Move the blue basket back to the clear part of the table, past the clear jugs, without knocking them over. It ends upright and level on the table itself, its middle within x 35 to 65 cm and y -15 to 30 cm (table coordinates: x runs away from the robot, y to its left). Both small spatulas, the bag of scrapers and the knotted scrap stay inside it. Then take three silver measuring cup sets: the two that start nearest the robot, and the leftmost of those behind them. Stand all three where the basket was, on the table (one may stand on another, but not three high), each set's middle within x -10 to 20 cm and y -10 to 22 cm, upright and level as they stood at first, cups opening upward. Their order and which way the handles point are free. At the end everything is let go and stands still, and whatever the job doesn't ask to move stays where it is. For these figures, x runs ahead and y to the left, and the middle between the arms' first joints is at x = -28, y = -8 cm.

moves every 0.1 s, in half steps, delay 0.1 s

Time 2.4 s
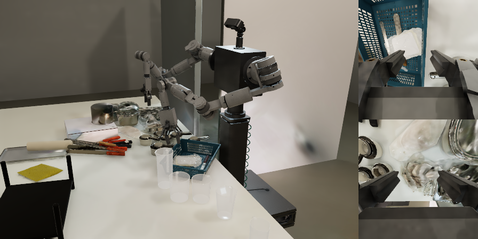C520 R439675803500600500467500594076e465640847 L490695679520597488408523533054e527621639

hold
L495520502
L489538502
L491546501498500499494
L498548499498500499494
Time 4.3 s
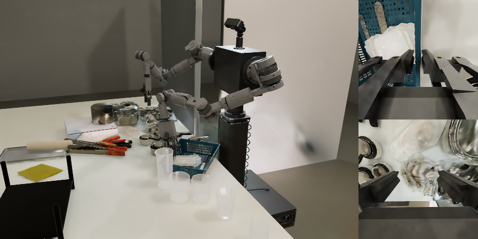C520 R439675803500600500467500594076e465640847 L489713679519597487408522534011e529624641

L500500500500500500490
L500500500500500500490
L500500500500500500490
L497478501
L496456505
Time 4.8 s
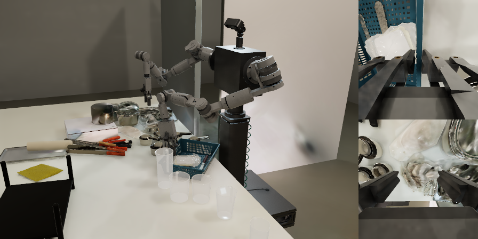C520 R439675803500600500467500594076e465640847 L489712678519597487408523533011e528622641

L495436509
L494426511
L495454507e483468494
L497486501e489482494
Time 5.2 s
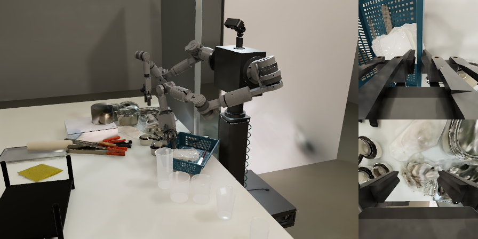C520 R439675803500600500467500594076e465640847 L488700681519597487408522533011e526619641

hold
hold
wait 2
L498482506499502497491
L496462511499504497491
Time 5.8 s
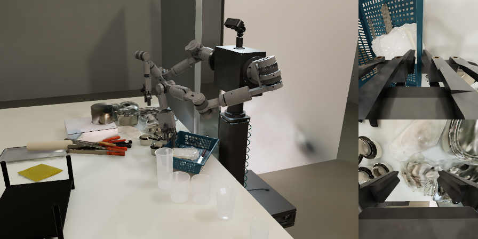C520 R439675803500600500467500594076e465640847 L487699680520597486409523533011e525615642

L490440520499508497491
L489428524500510496491
L488408532498518495491e484394554
L490396537496524494491e489348564
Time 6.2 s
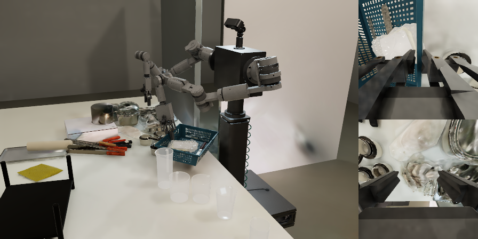C520 R439675803500600500467500594076e465640847 L486685685522596484413527541011e523600649

L497384544497538497491
L505378544496550499491
L510390536496556499491
L510404525494560498491
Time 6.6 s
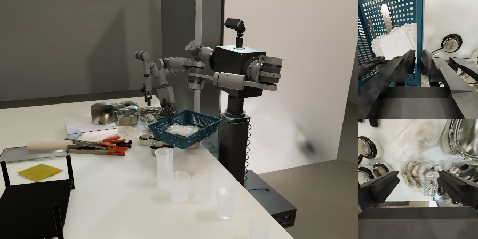C520 R439675803500600500467500594076e465640847 L488662693516596477433528569011e523574659

L499426504494562498491
L489444489494562498491
L478472466496562499491
L468488448499560502491
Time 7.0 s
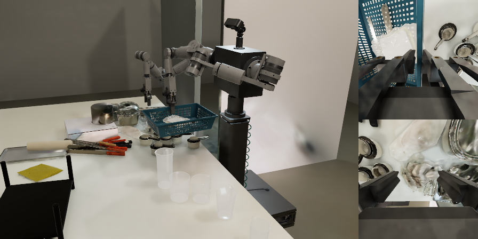C520 R439675803500600500467500594076e465640847 L487651692505595469473531591011e525560657

L464494435501558503491
L464496429500558500491
L462498424500558500491
L459498421501556503491
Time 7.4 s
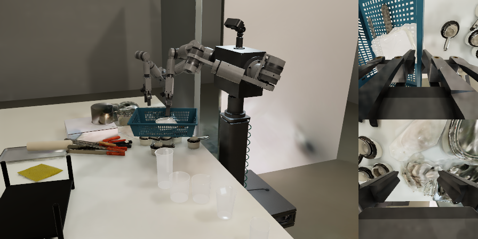C520 R439675803500600500467500594076e465640847 L480650677490595470515531594011e520553638

L451500420501554503491
L445500420500552500491
L438502421500550500491
L434504424501548503491e500530396
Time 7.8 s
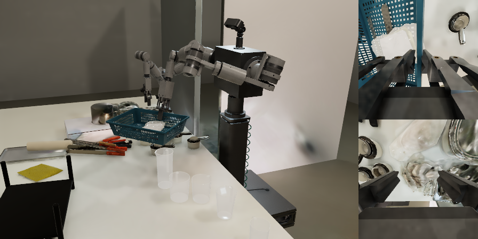C520 R439675803500600500467500594076e465640847 L469651661479595477552531580011e519553616

L427504428501544503491e503536407
L421508430500542500491
L416512433502540501491
L414516432502540501491
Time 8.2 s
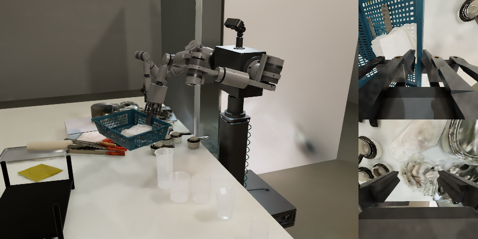C520 R439675803500600500467500594076e465640847 L453652646472595486576531557011e519560599

L420540434500536500491
L424560440502534501491e501568462
L445584454502524501491e499580474
L461604466500514500491
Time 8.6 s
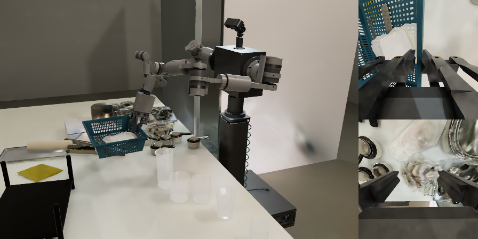C520 R439675803500600500467500594076e465640847 L438664633469595493587531538011e520571591

L480606484500508500491
L493604495
L498602499
L498600499
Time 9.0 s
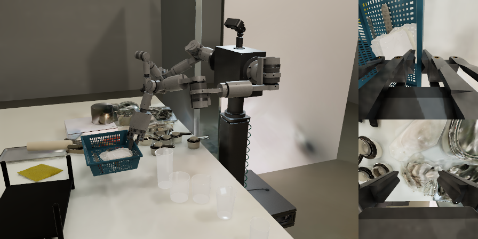C520 R439675803500600500467500594076e465640847 L435686631469595495589531535011e520585592

L499594502e503570514
L501590503e505570515
L504574501
L502556501
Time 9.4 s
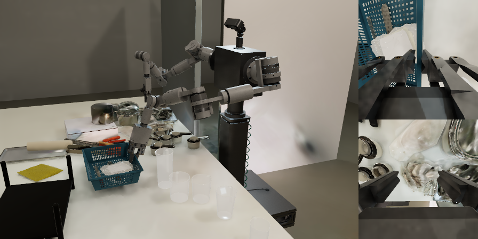C520 R439675803500600500467500594076e465640847 L436704631470595495589530535011e520596595

L497538501
L499530502
L497526501
L498524499
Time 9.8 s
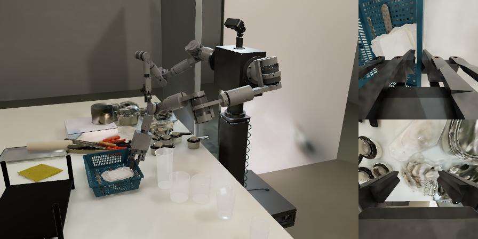C520 R439675803500600500467500594076e465640847 L435711631469595494589531535011e521601597

L499514502
hold
hold
hold
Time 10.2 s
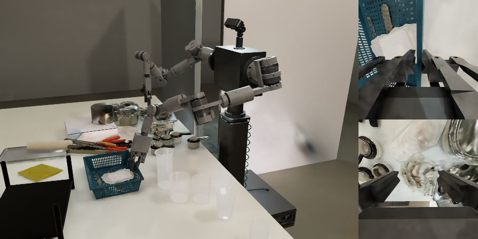C520 R439675803500600500467500594076e465640847 L436713631469595494589531535011e521602598

L498498499500502500528
L498496499500502500528
L500498500500500500524
L500500500500500500507
hold
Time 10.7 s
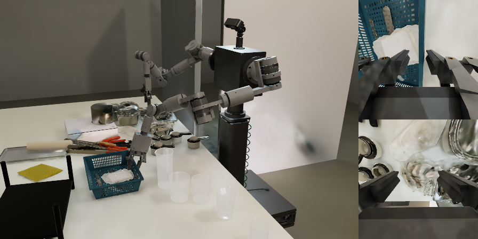C520 R439675803500600500467500594076e464640847 L435712632469595495589531533036e521601597

hold
R509500482500502500500 L506482500
R517502461500506500500 L512464502
R527504433500508500500 L518436503
R536506415500510500500e488504440 L526418503
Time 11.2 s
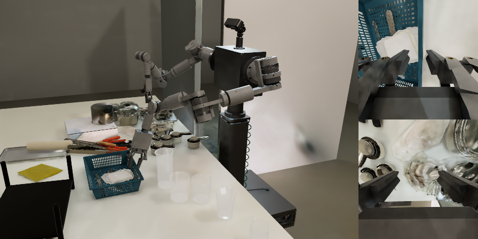C520 R442675795501600500471500596076e464642840 L438705633469595495589531533036e521597593

R542506398500512500500e489502427 L521396495
R546508389499512502500 L519382490
R548512383499514502500 L508376479e511448459
R548514383500514500500 L501380468e514456463
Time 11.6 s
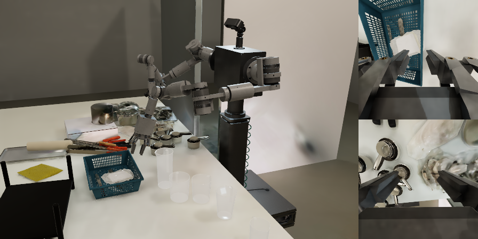C520 R451677773499600500482500598076e464644822 L441681631469595495589531533036e523585584

R549518386500514500494e511502412 L510394444
R549522386500514500494e515500420 L517404425
R546526387500512500491 L525432403
R548530388497514501495 L533456393
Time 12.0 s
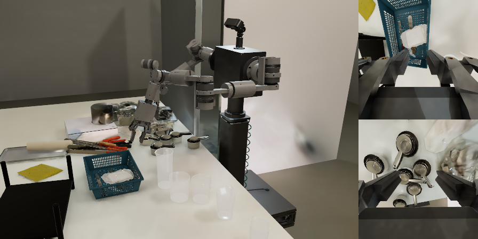C520 R461682750500600500493500600069e469645803 L444661617468595495589532533036e529577572

R547534390497514501492 L537474384
R547538390500514500494 L540488381e567516418
R547542391500514500489 L536494392e564522430
R549546392500514500493 L534498404
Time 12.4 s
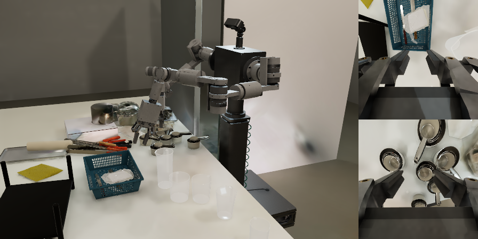C520 R471690727500600499505501600059e478646787 L452658593468595495589531533036e541577557

R543544403500512500490 L527498427
R540542410500510500494 L519498443
R529534434500508500493 L510500472
R522524453500506500500 L505500493
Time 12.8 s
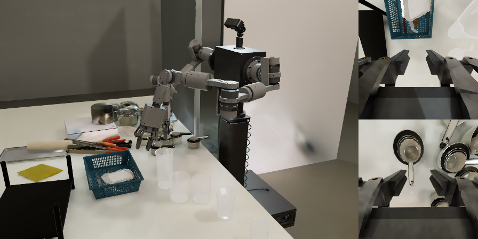C520 R479699708500600499512501599048e486645776 L456658580468595494589532533036e549578550

R508512478
R502502494
hold
hold
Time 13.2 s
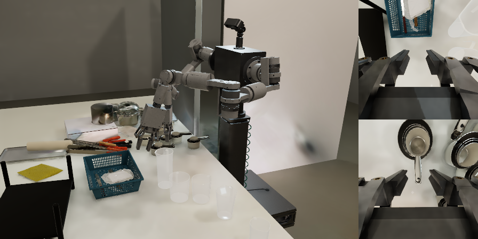C520 R480701706500600500514500599046e488645773 L456658581468595495589532533036e549578549

R497520497499496502500
R496540494499492502500
R498544495
R498542499
R500538500
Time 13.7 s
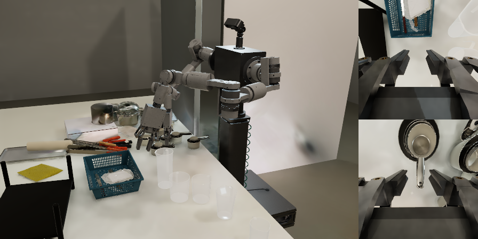C520 R480708704499600499511501599046e489647774 L456658581468595495589532533036e549578549

R500536500
R500520500
R500506500
hold
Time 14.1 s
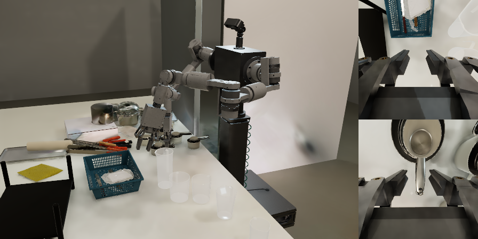C520 R479713705499600499511501599046e490648775 L456658581468595495589531533036e549578549

hold
R500500500500498500460
R500500500500498500460
R500500500500500500464
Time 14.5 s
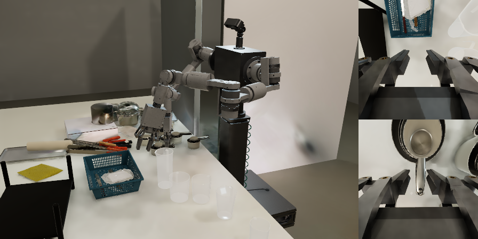C520 R479713705499600499510501599018e490648775 L456658581468595495589531533036e549578549

R500500500500500500483
R500500500500500500483
R500500500500500500483
R500474500
R500448500
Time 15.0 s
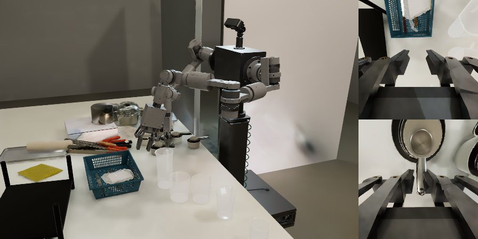C520 R479712705499600500510500599018e490648775 L456658581468595495589531533036e549578549

R501464498
R501490498
hold
hold
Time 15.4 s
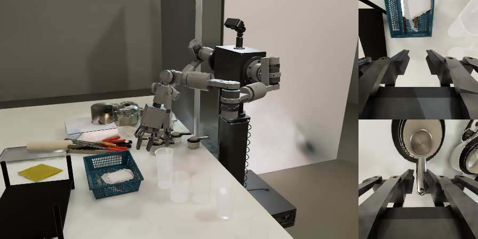C520 R479707705499600500510501599018e489646774 L456658581468595495589531533036e549578549

R503500497500488500490
R507500494500476500490
R511498489500460500490
R510496485500448500490
R507496481500440500490
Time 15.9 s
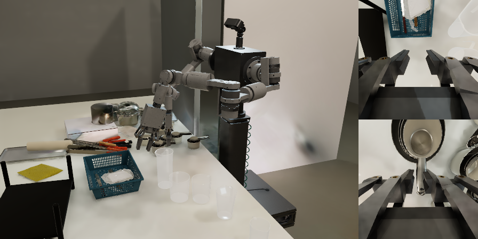C520 R482707703499600500482500598018e487644773 L456658581468595495589531533036e549578549

R506496479500436500490
R501496475500434500490
R497498473500434500490
R491498471500434500490
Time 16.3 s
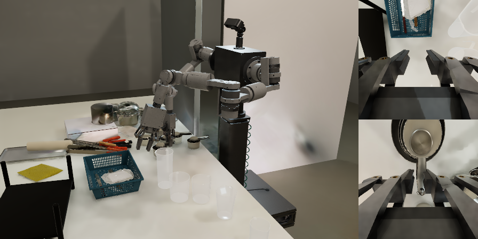C520 R482707698499600500436500577018e485640769 L456658581468595495589531533036e549578549

R489498466500434500490e499476474
R487498461500434500490e506472468
R486500458500434500490
R481500459500440500490
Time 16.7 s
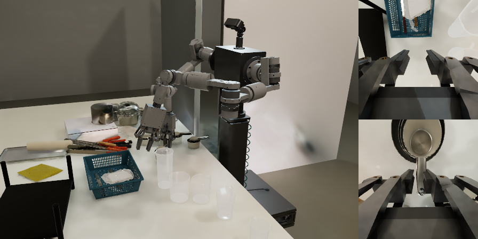C520 R479707691500600500406500535018e484634764 L456658581468595495589531533036e549578549

R485502460500448500490
R490514469498464499490
R493524478498478499490
R497526490500488500490e523506489
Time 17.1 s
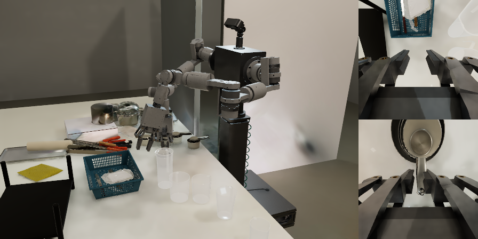C520 R477710685500600500400500507018e485629759 L456658581468595495589531533036e549578549

R500522496e524510494
R503512499
hold
hold
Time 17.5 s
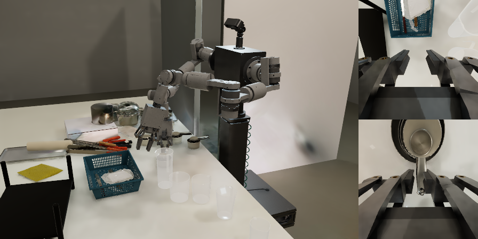C520 R476713684500600500400500505018e487630758 L456658581468595495589531533036e549578549

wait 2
R500500500500500500524
R500498500500500500524
R500498500500500500522
R500500500500500500507
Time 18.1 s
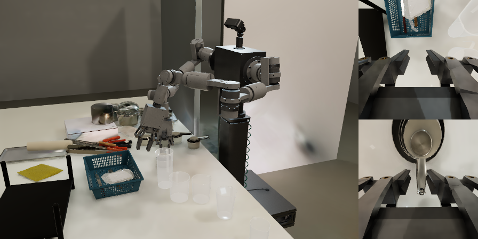C520 R476713684500600500400500505040e487630758 L456658581468595495589531533036e549578549

hold
hold
R500480500
R500462500
R503436503500504500500
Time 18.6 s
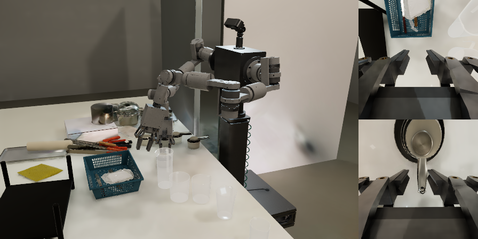C520 R477709684500600500400500505040e487629758 L456658581468595495589531533036e549578549

R506418507500506500500
R541436534500524500500
R571464561500544500500
R588494578500548500500
